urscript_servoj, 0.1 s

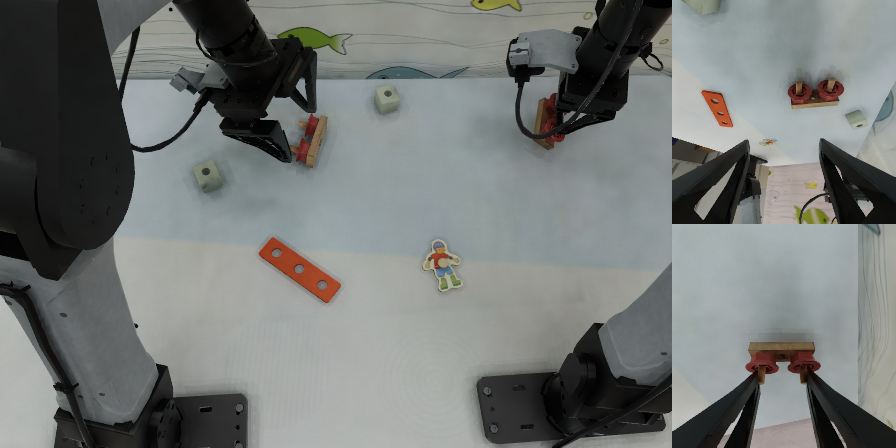R joints -9 110 84 -63 2 -79, 354 -292 74, 1 -5 -100, 94 -33 2, 49. L joints -16 113 91 -73 25 -79, 322 65 102, -19 -39 -90, 90 -43 -1, 74. Camera -8 50 574, 40 -5 -92, -7 -100 3
servoj([-0.1555, 1.9150, 1.4591, -1.1004, 0.0432, -1.3839]) # right
rq_move(127) # right
servoj([-0.2716, 1.9779, 1.5924, -1.2728, 0.4413, -1.3837]) # left
rq_move(62) # left

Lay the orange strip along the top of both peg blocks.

servoj([-0.1268, 1.8438, 1.3761, -1.0604, -0.1277, -1.3589]) # right
rq_move(153) # right
servoj([-0.3219, 1.8424, 1.4754, -1.2416, 0.3549, -1.3998]) # left
rq_move(92) # left
